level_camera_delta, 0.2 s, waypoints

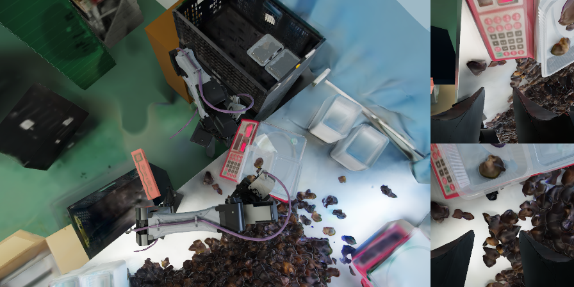R 116 833 -2, 34 84 43, 79 -1 -61, 53. L 40 863 210, 34 91 -24, 75 -42 -52, 32. Camera 1058, 0 97 23, 100 0 0

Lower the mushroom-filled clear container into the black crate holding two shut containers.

R499496499502499498501 L500500500500500500499
